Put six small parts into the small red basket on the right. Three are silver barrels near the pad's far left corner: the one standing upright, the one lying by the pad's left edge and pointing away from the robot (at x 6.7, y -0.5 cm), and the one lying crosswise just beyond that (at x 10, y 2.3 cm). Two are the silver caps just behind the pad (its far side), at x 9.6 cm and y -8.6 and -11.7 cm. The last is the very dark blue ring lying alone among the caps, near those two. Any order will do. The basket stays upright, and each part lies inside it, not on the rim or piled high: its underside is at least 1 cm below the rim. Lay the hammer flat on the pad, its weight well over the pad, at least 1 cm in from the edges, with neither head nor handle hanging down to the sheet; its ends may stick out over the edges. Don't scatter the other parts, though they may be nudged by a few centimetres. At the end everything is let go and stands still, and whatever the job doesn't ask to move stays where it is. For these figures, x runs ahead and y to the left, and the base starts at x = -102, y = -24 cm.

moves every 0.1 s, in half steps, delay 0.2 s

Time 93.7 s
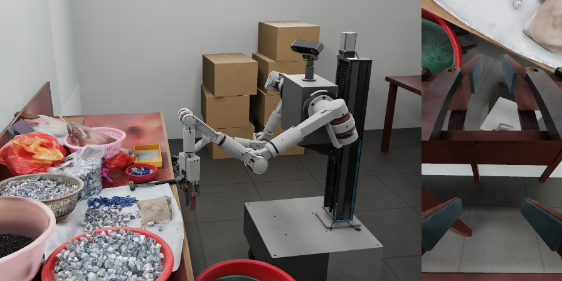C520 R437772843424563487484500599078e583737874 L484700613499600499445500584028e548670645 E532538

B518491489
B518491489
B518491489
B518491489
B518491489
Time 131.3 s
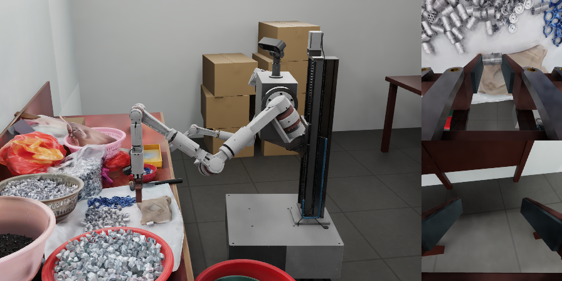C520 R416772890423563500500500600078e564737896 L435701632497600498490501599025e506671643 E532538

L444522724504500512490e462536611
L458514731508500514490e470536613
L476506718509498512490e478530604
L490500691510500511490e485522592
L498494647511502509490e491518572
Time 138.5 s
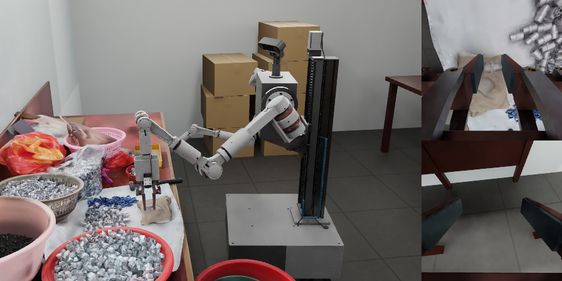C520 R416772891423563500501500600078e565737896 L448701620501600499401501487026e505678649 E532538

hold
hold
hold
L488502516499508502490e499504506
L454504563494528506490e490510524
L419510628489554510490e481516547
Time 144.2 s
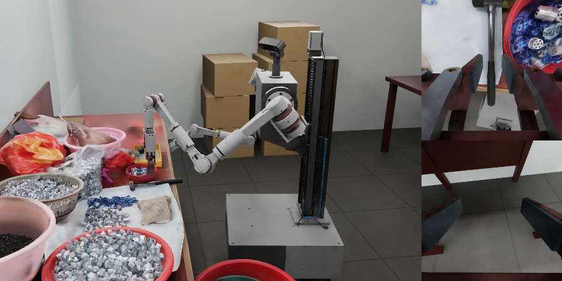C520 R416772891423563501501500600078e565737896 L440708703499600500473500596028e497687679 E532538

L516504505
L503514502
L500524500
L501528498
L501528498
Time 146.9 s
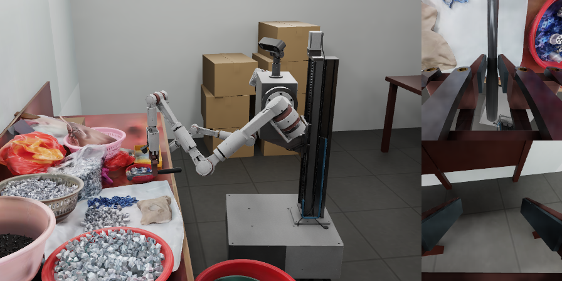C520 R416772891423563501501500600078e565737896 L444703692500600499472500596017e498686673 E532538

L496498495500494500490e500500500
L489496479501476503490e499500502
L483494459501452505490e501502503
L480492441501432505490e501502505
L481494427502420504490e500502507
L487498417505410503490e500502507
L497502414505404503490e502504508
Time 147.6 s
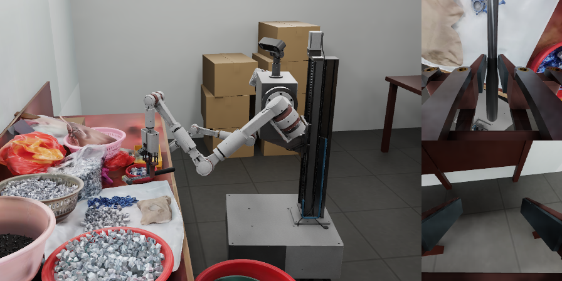C520 R416772891423563501501500600078e565737896 L441701682496600499435498576017e498686674 E532538

L507508415504404500490e501504510
L516514421505410496490e501502510
L521516431503418495490e499500509
L522516445503432495490e499502509
L519514462503450495490e500500507
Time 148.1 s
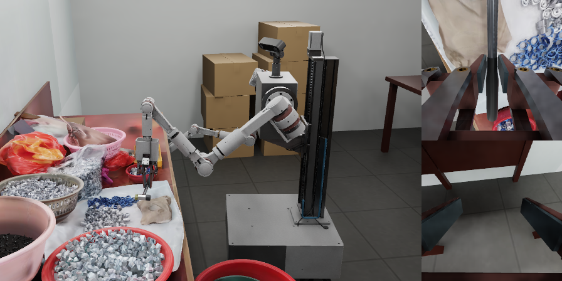C520 R416772891423563501501500600078e565737896 L442703659497600498400497496017e498687676 E532538

L513508480502470497490e501500503
L504502493500490500490e500502500
hold
hold
hold
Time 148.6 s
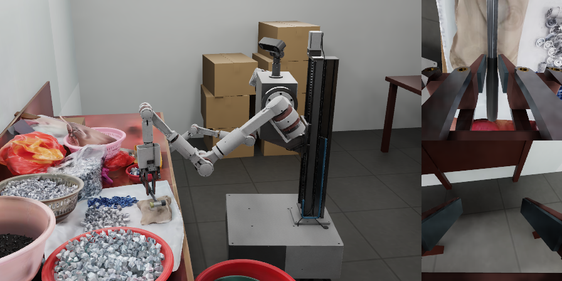C520 R416772891423563501501500600078e565737896 L445705652500600499407500464017e498688677 E532538

hold
L500512500
L500524500
L503528499
L503530499
L500522500
L500510500501500498514
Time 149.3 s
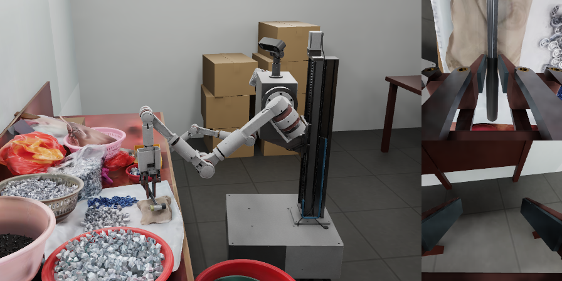C520 R416772891423563501501500600078e565737896 L445709652500600499407499464017e500690678 E532538

L500502500501500498512
L500500500500500500510
hold
hold
hold
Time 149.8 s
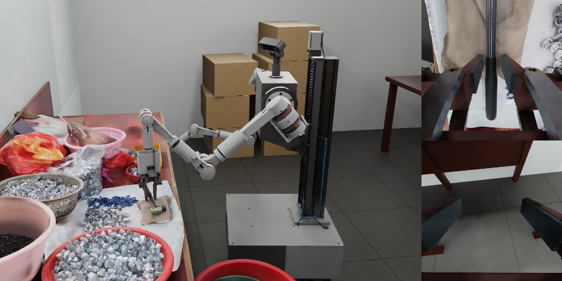C520 R416772891423563501501500600078e565737896 L445711652500600499407499464027e500690678 E532538

hold
L500464500
L500430500
L502430489
L506442478
L507448476
L507448476
L504470486
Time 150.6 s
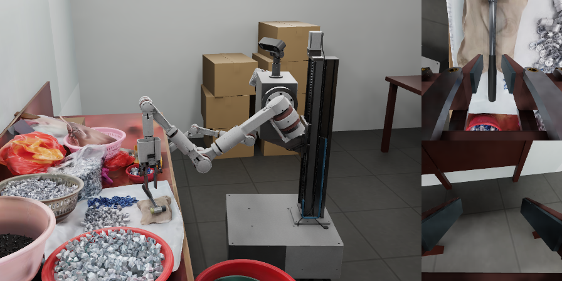C520 R416772891423563501501500600078e565737896 L446697649500600499407500463027e496682675 E532538

L500492496
hold
hold
hold
hold
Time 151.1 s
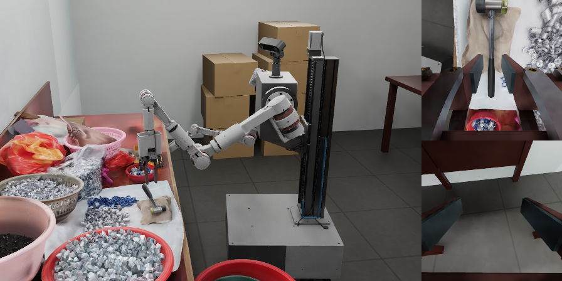C520 R416772891423563501501500600078e565737896 L447691647500600499407499463027e495677673 E532538

hold
hold
hold
hold
hold
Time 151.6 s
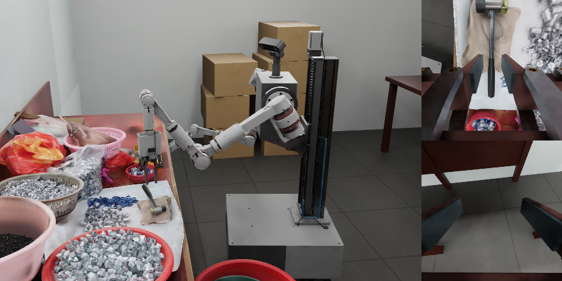C520 R416772891423563501501500600078e565737896 L447691647500600499407499463027e495677673 E532538

hold
hold
hold
hold
hold
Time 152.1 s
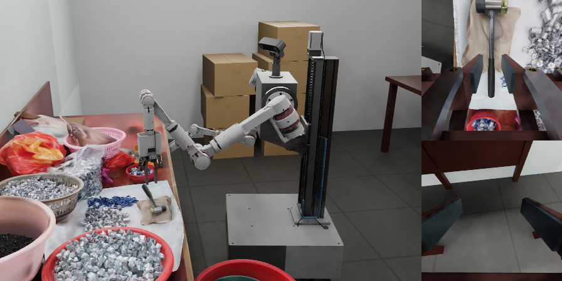C520 R416772891423563501501500600078e565737896 L447691647500600499407499463027e495677673 E532538

done
